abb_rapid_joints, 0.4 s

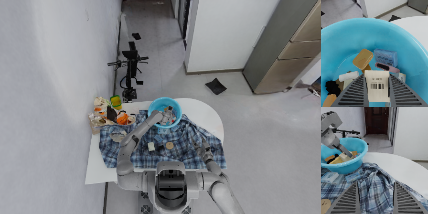R joints -118 -29 21 -155 34 -23 -9, 384 -249 175, 88 16 -44, 18 -98 0, 77. L joints 2 16 51 -86 -84 65 55, 652 -28 110, 57 -15 -81, -42 -90 -13, 49. Camera -160 44 1444, 56 0 -83, 0 -100 0
T_ROB_R: MoveAbsJ [-117.5,-29.4,21.0,-154.7,34.5,-23.5,-8.7], vmax, fine, tool0;
T_ROB_R: g_MoveTo 76.7;
T_ROB_L: MoveAbsJ [1.8,15.8,51.0,-85.6,-83.8,64.8,55.5], vmax, fine, tool0;
T_ROB_L: g_MoveTo 49.2;

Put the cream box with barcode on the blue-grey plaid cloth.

T_ROB_R: g_MoveTo 77.5;
T_ROB_L: MoveAbsJ [6.7,19.7,48.2,-98.5,-85.3,63.8,61.3], vmax, fine, tool0;
T_ROB_L: g_MoveTo 46.2;
